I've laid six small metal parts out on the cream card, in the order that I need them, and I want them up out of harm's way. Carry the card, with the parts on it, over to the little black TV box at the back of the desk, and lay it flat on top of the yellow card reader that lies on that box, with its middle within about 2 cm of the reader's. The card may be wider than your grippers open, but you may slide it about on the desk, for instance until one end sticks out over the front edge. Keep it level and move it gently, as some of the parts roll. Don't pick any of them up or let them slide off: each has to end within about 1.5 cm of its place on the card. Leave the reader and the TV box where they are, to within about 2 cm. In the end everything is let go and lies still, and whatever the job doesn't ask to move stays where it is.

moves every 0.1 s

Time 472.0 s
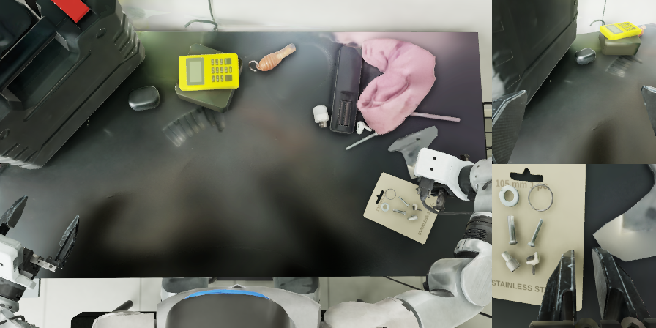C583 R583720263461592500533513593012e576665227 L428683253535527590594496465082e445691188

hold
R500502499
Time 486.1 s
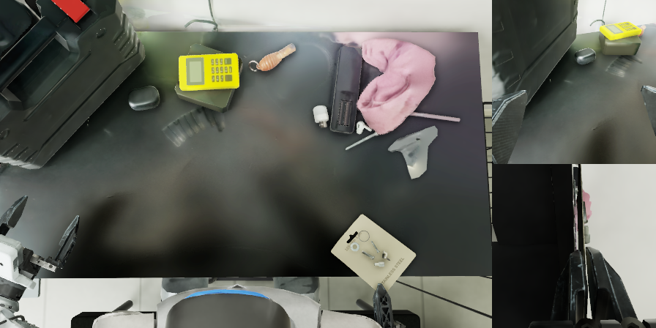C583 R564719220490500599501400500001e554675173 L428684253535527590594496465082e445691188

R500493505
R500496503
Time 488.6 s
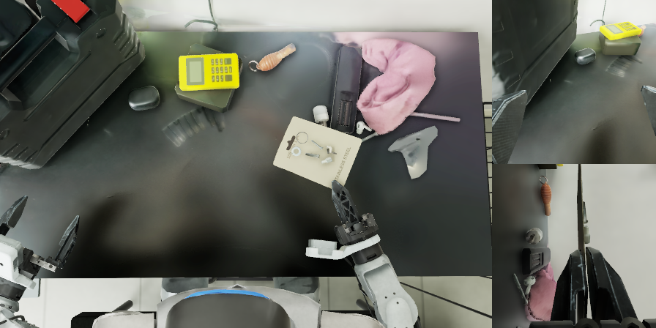C583 R539698264460503592499400503001e560677180 L428684253535527590594496465082e445691188

R447500543500492501499
R445501541500493501499
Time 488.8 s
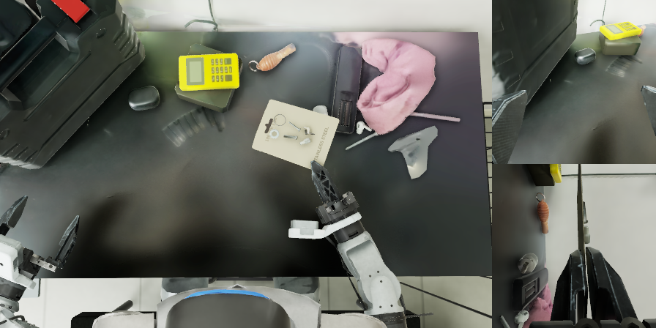C583 R531698272456503590500400503001e558684187 L428684253535527590594496465082e445691188

R445504541499494500499
R445504540499494500499
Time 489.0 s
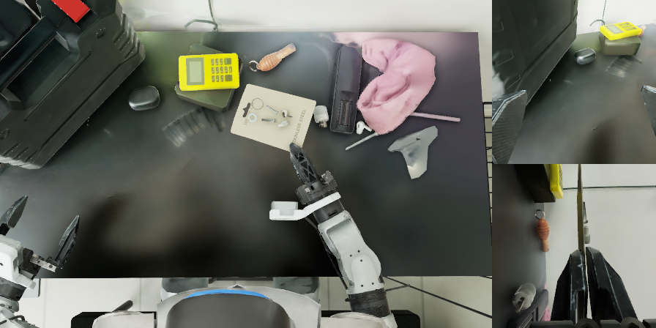C583 R520699282452504588500400504001e554691198 L428684253535527590594496465082e445691188

R446505540500494499499
R447505540500495499499
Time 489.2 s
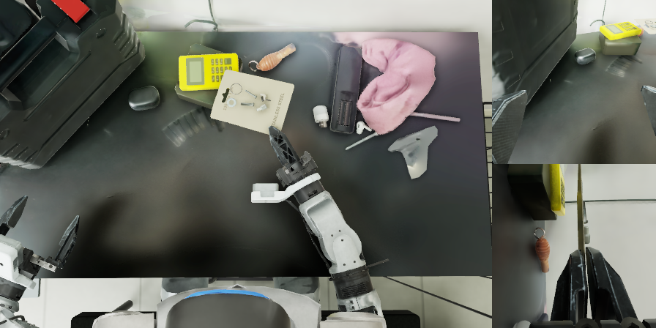C583 R511701289450505586500400505001e549694206 L428684253535527590594496465082e445691188

R454504537501496499499
R459504534501497500499
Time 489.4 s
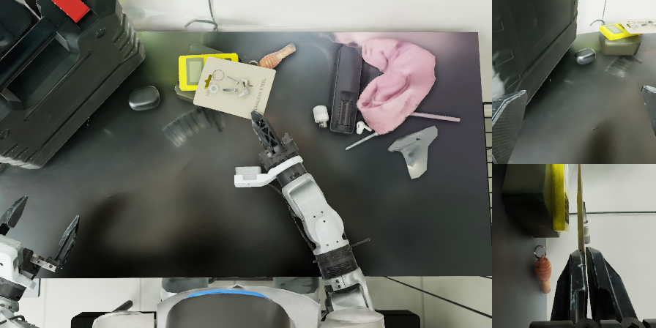C583 R506702295449506586499400506001e546695212 L428684253535527590594496465082e445691188

R468501527502497500499
R474498521503497500499
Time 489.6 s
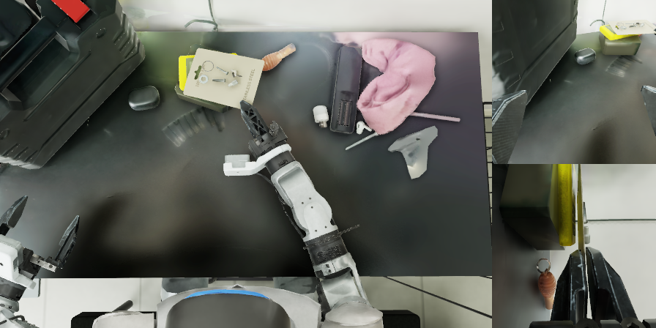C583 R500705300448507585499400508001e542695219 L428684253535527590594496465082e445691188

R482494513503498501499
R486491508503498501499
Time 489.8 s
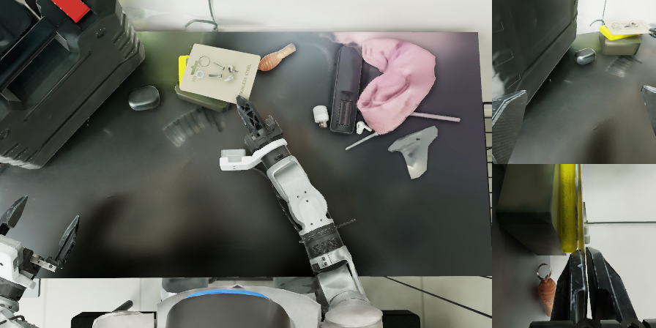C583 R499706302448507585499400507001e541695221 L428684253535527590594496465082e445691188

R489490504503498501499
R489489503503498500499
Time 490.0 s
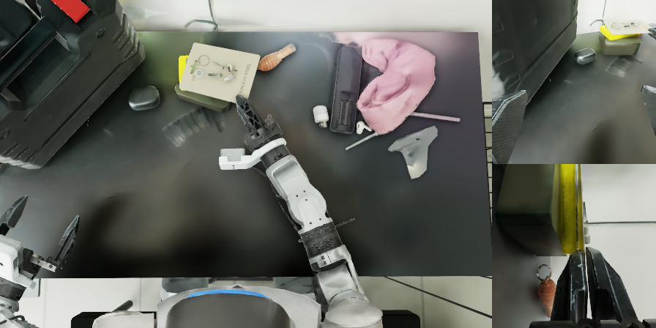C583 R499706303448507585499400507001e541695221 L428684253535527590594496465082e445691188

R490489503503498500499
R490489502503498500499
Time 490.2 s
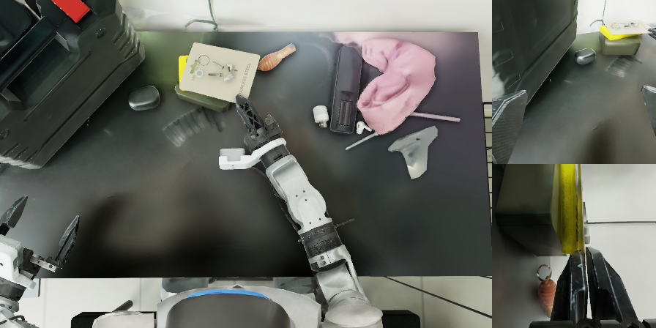C583 R499706303448507585499400507001e541695221 L428684253535527590594496465082e445691188

R490489502503497500499
R492489502503498501499
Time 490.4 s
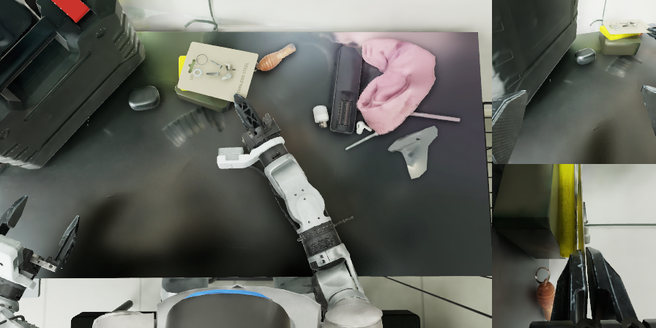C583 R498705303447507585498400507001e540695222 L428684253535527590594496465082e445691188

R493491501503498501499
R497494501
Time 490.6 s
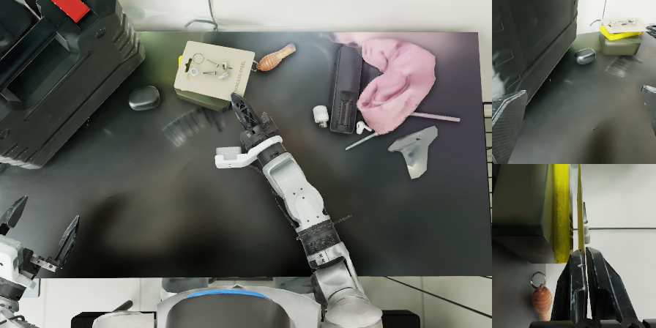C583 R497704303447506584499400506001e540694223 L428684253535527590594496465082e445691188

R498496500
R499497501
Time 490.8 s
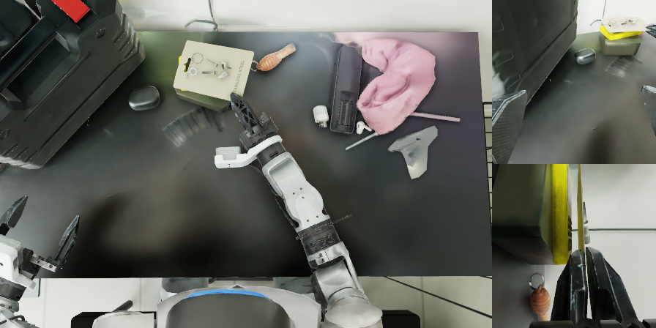C583 R496704303446505584499400505001e540694223 L428684253535527590594496465082e445691188

R500497501
hold
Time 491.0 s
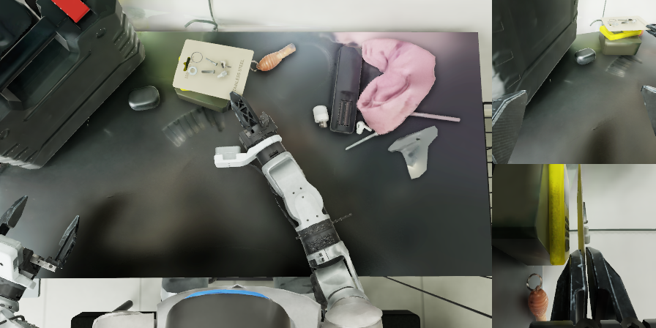C583 R496703303446505584499400505001e540694223 L428684253535527590594496465082e445691188

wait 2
R499502499
R497505499
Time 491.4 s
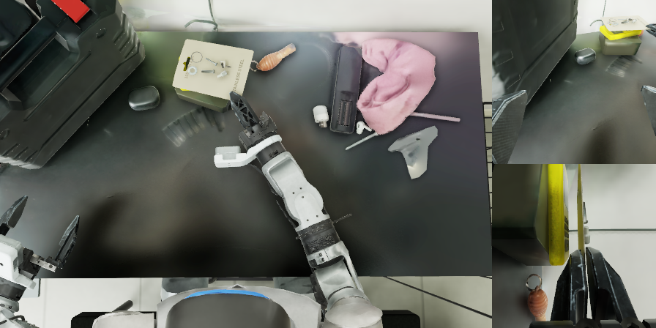C583 R496703303446504584499400504001e540694223 L428684253535527590594496465082e445691188

R498505499
R497508498
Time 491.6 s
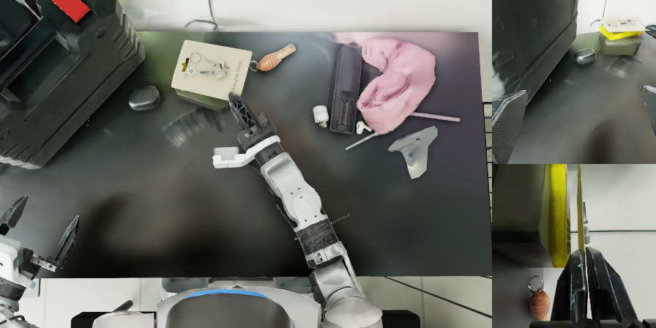C583 R496704303446504584499400504001e539694223 L428684253535527590594496465082e445691188

R496508498
R497508498
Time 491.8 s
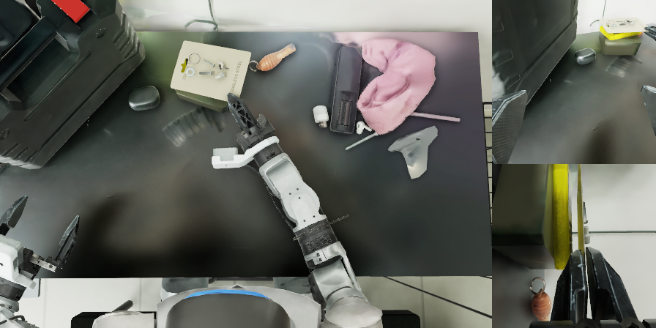C583 R495705303446504584499400504001e539694223 L428684253535527590594496465082e445691188

R498507499
R500505499
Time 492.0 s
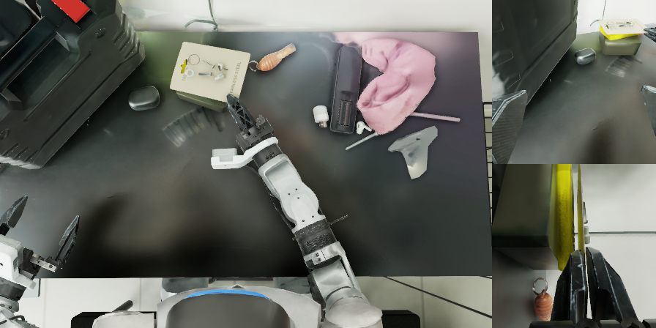C583 R495705303446504584499400504001e539695223 L428684253535527590594496465082e445691188

R500506499
R499505499
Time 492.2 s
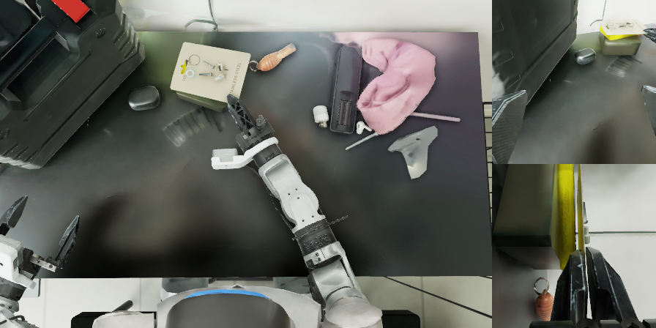C583 R495705303446504584500400504001e539695223 L428684253535527590594496465082e445691188

R499507499
R499506500
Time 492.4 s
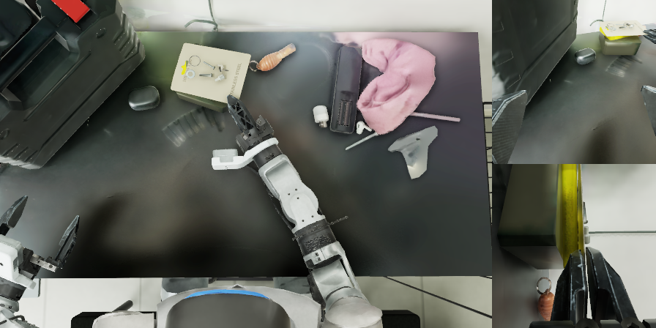C583 R495706303446503584500400504001e539694223 L428684253535527590594496465082e445691188

R499506500
R499507499
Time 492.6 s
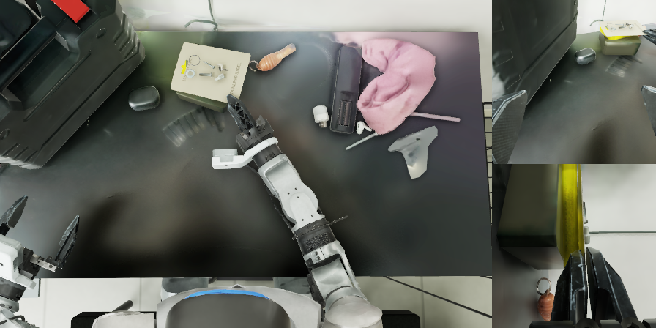C583 R495706303446503584500400503001e539694223 L428684253535527590594496465082e445691188

R499508499
R499509499
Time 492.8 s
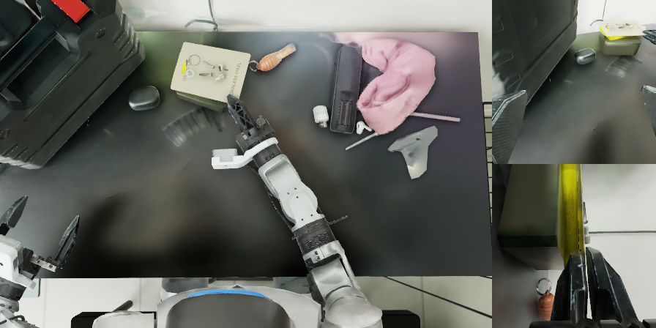C583 R495707303446502584500400503001e539694223 L428684253535527590594496465082e445691188

R500509499
R500500500500500500499
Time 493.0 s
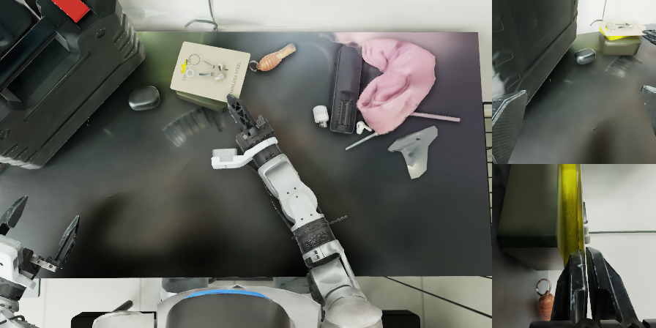C583 R495707303446501584501400502001e539694223 L428684253535527590594496465082e445691188

hold
hold
hold
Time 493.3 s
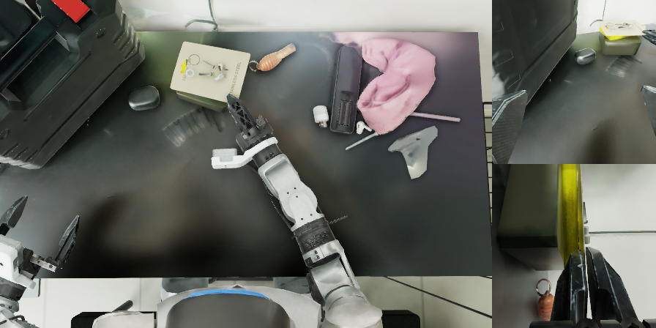C583 R495707303446502584500400502001e539694223 L428684253535527590594496465082e445691188

R500501499500500500514
R500501499500500500506
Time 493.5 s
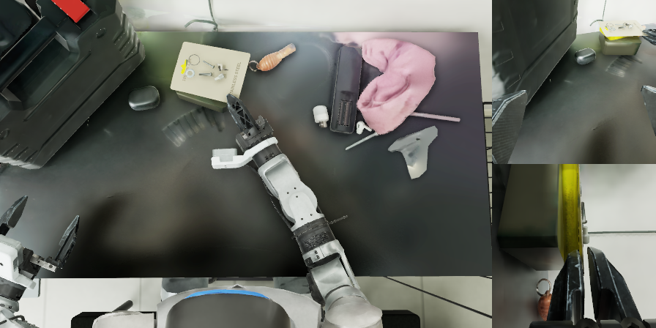C583 R495707303446502584500400502004e539694223 L428684253535527590594496465082e445691188

R500501499500500500505
hold
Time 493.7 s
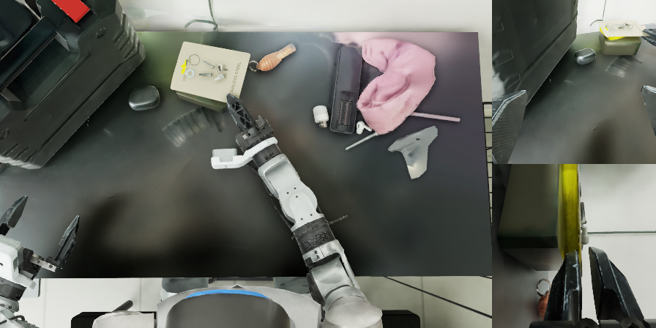C583 R495707303446502584500400502008e539694223 L428684253535527590594496465082e445691188

R500500499500500500507
R501500499500500500505
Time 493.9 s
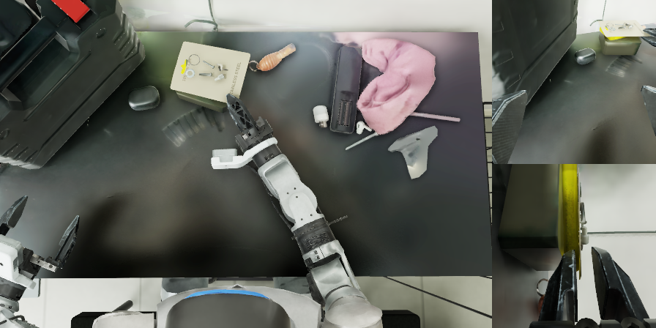C583 R495707303446502584500400502012e539694223 L428684253535527590594496465082e445691188

R503500496
R505501493
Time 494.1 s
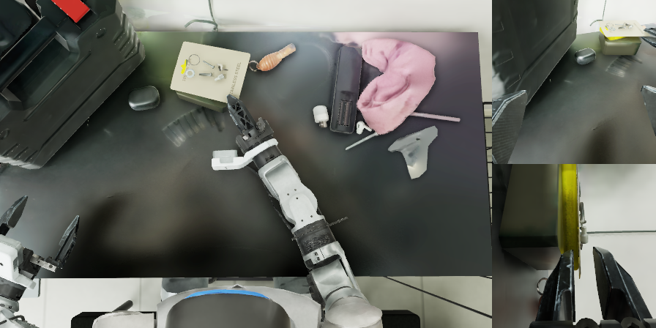C583 R495707302447501585501400502013e539695222 L428684253535527590594496465082e445691188

R509500487
R512499483
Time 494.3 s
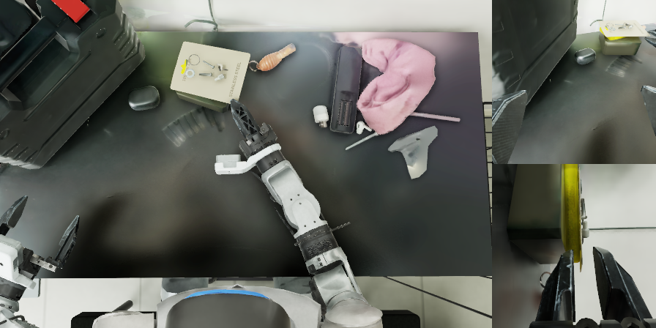C583 R497707300447502585501400502013e540695219 L428684253535527590594496465082e445691188

R515493477500499500511
R517488474500499500511
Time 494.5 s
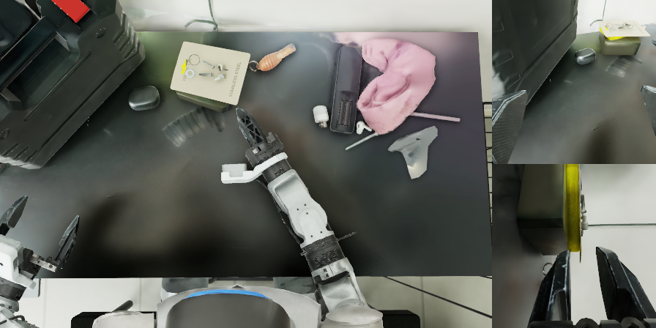C583 R499707297447502585500400503018e542695216 L428684253535527590594496465082e445691188

R515478475501499501518
R514471477501500501513
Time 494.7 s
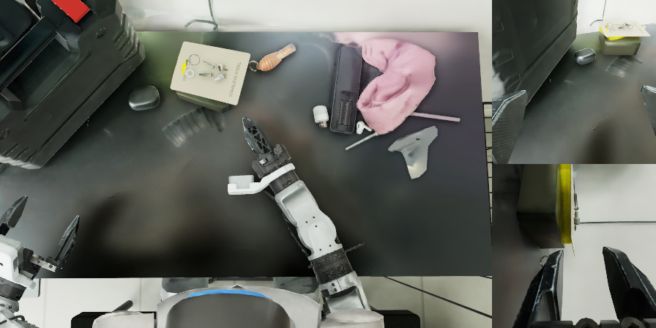C583 R502705291446503584500400503029e545695211 L428684253535527590594496465082e445691188

R512471483501500500511
R510472488501500500505
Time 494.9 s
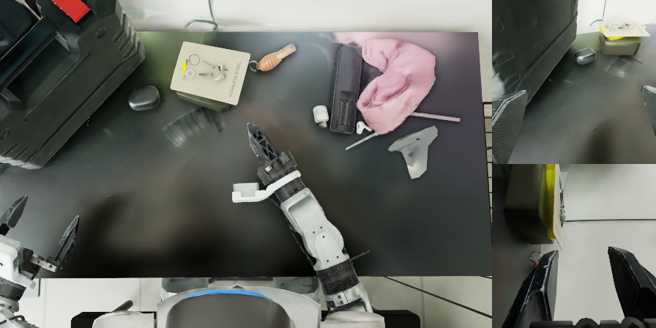C583 R504698287446502584500400502039e547695206 L428684253535527590594496465082e445691188

R506483495
R504494498
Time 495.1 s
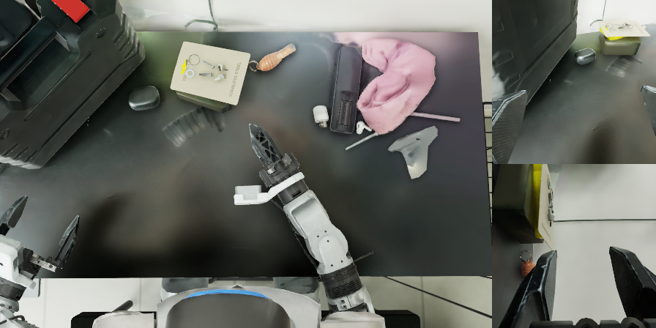C583 R505695287446501584501400501040e548694205 L428684253535527590594496465082e445691188

R503501500
R503502500
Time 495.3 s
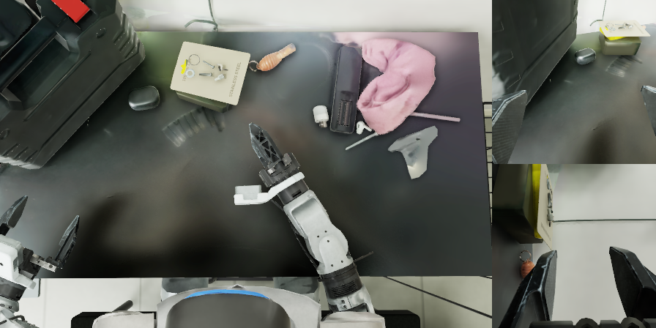C583 R505695287446501584501400501040e548694205 L428684253535527590594496465082e445691188

R503502500
R503502500
R503502500
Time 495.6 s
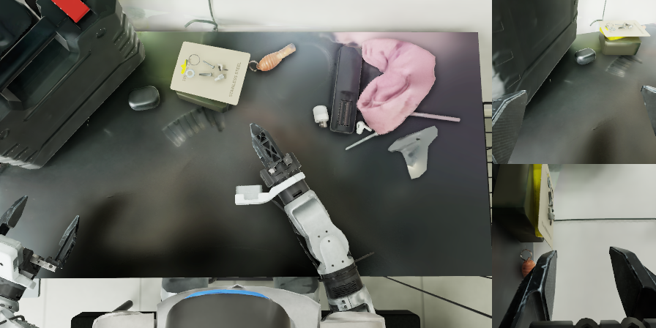C583 R505695287446501584500400502040e548694205 L428684253535527590594496465082e445691188

R502501500
hold
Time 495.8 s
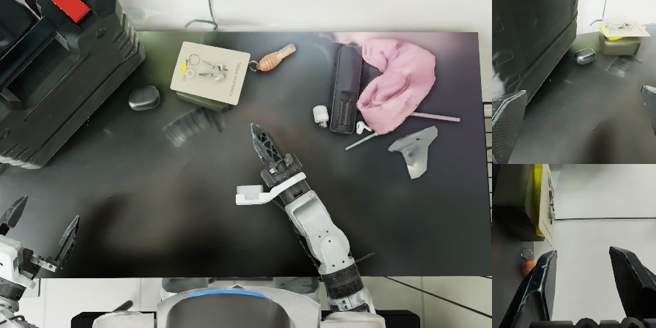C583 R505695287446501584500400502040e548694205 L428684253535527590594496465082e445691188

hold
hold
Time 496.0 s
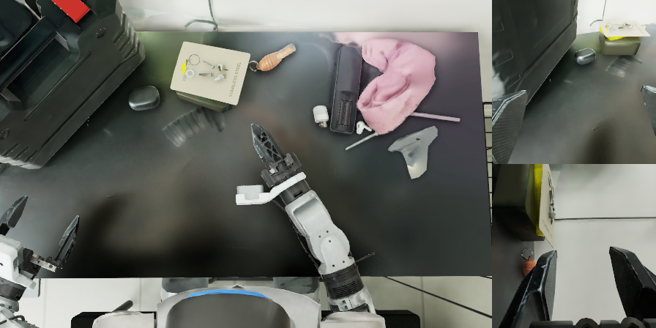C583 R506695287446501584500400502040e548694205 L428684253535527590594496465082e445691188

hold
hold
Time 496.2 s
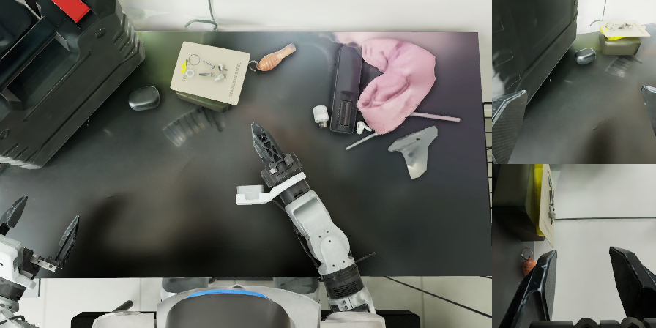C583 R506695287446501584500400502040e548694205 L428684253535527590594496465082e445691188

hold
hold
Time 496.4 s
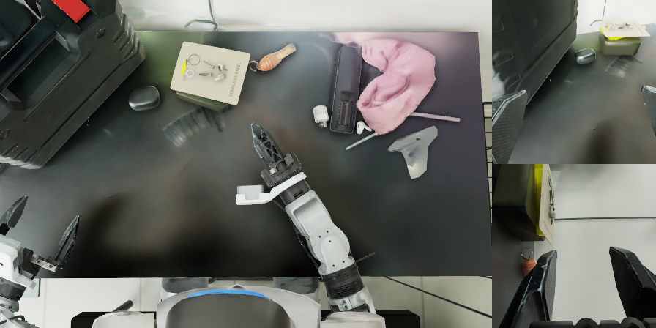C583 R506695287446501584500400502040e548694205 L428684253535527590594496465082e445691188

hold
hold
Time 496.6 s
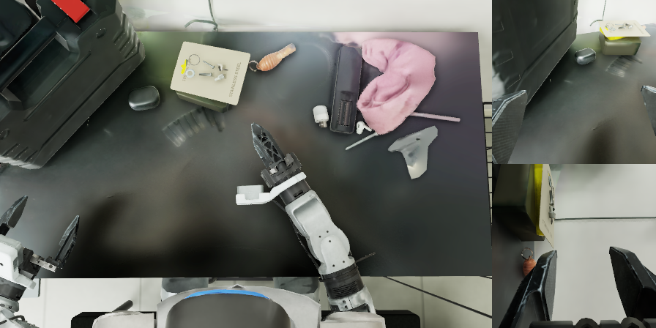C583 R506695287446501584500400502040e548694205 L428684253535527590594496465082e445691188

hold
hold
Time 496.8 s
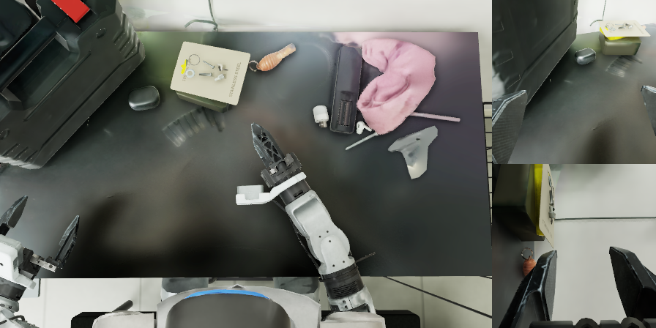C583 R506695287446501584500400502040e548694205 L428684253535527590594496465082e445691188

hold
hold
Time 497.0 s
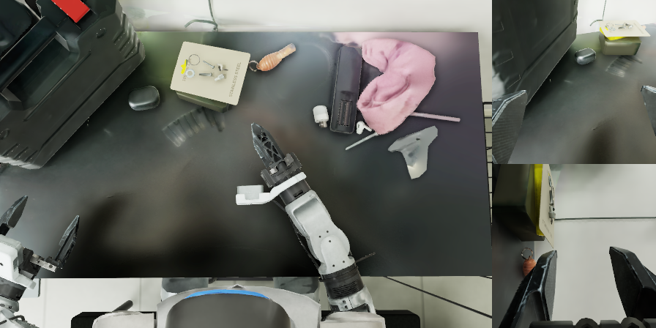C583 R506695287446501584500400502040e548694205 L428684253535527590594496465082e445691188

done
